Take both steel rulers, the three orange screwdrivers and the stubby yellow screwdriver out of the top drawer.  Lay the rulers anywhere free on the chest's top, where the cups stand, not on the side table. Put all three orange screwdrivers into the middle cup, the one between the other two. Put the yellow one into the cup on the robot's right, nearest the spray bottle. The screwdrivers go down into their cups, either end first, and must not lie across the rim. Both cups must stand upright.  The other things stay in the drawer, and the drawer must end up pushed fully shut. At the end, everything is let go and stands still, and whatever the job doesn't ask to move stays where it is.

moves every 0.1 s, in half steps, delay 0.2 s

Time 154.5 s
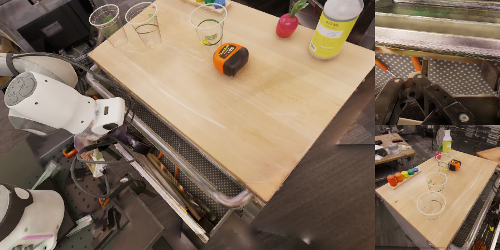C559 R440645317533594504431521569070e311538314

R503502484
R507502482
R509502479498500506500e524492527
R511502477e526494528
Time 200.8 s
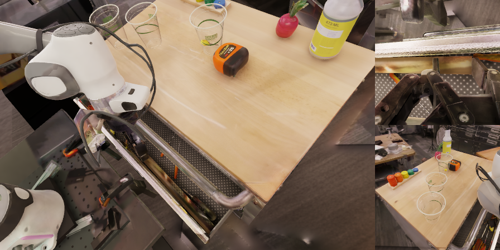C559 R438639308504594465439530573046e326529328

R528484466510498465500
R526484466512496463500
R526482466512496463500
R524482466512496465500
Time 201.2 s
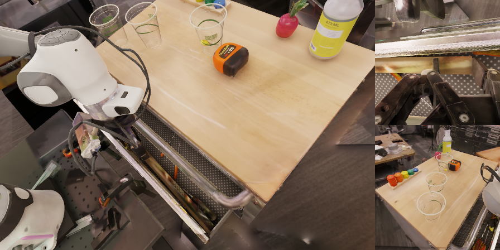C559 R439639309512595472443530577046e322529324

R524480466512494465500
R522480467512494467500
R522480467506496474500
R522480465501498480500
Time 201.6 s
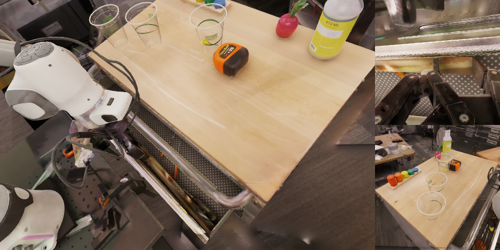C559 R439639309524595481446530579046e316530318

R522480467499498486500
R524480468497500488500
R522482469497500488500
R522482467497500488500
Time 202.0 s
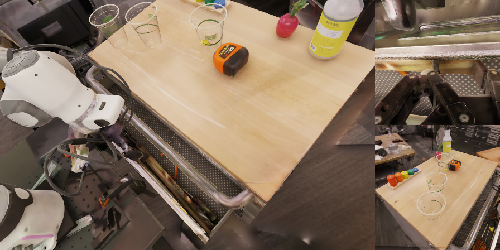C559 R439639309529594484447530579046e312531314

R522482467497500488500
R522482467497500488500
R522482467495500490500
R522482467495498490500
R522480469493492488500
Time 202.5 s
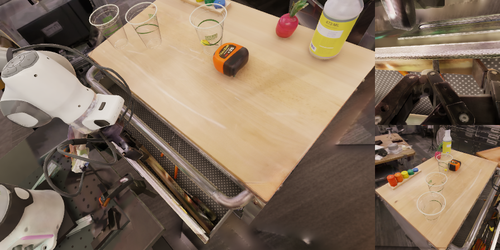C559 R439639309530594485447530579046e312531314

R522478473489486487500
R522476475487480485500
R523476477485478485500
R521476477485476485500
R521476481485474485500
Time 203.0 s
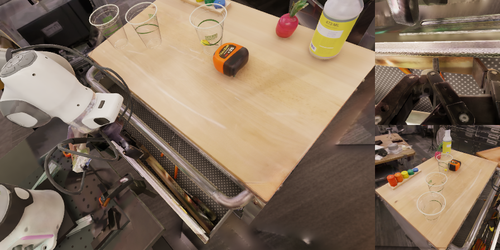C559 R440639309532594484443532576046e312531313

R521476483483474483500
R521476485483476481500e476518469
R521476487479482479500e476520469
R521476487476488475500
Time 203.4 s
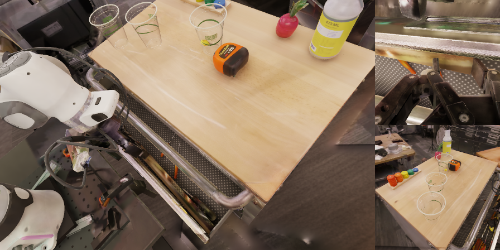C559 R439638309536592484437537568046e310531311

R521476489476494473495
R519478491476498471495
R521478491476500471495
R523478490476500471500
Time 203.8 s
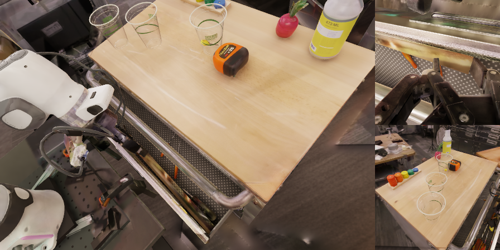C559 R439637310542588478435546561043e307532307

R525480490484500475500
R525482490491500481500
R525484490495500484500
R525484490495500486500
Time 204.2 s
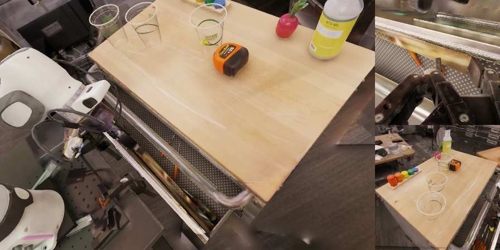C559 R439636310548582470439556556040e305533304

R525484490495500486500
R525484488495500486500
R525484488495500486500
R523486488495500488500
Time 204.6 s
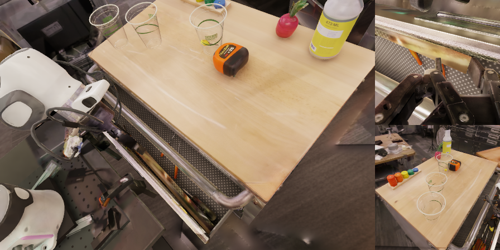C559 R439636310549582470440557556040e305534303

R521486487495500490500
R521486485495500490500
R519486485495500490500
R519486485495500490500
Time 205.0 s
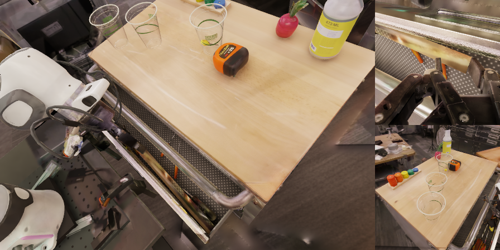C559 R439635311550581470440558555040e304535303

R519486487493500486500
R517486487489500481500
R517486489484500477500
R517486491484500473500
R518486493484500473495
R518486495484500473495
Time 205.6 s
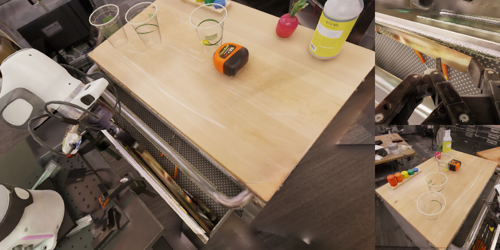C559 R439635311554577465444564553040e303537300

R518486495484500475500
R512492499484502477500
R504496506487502479500
R499500508487502479500e488542469
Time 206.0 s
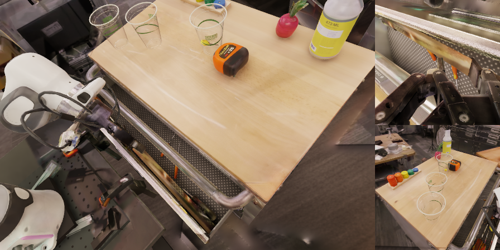C559 R441633309562568460451573548035e301542297

R497500508489502479495e490538471
R494502504489502481495
R494502504493502486500
R494502504495502492500
